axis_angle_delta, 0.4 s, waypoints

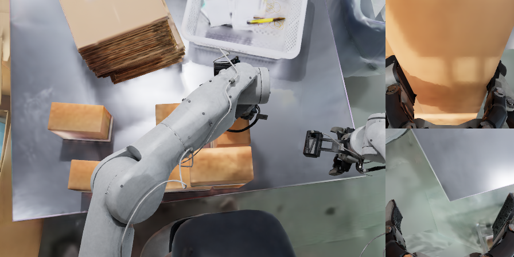R 312 -398 191, 4 9 -100, 94 -35 0, 120. L 435 -109 276, 1 0 -100, -9 -100 0, 89. Camera 189 28 1261, 22 -3 -97, -13 -99 0

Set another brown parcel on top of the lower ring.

right position: 0.0 0.0 0.0; gripper: 12.0
left position: 0.0 0.1 -0.1; rotation: -0.04 0.23 0.97 0.7; gripper: 10.4
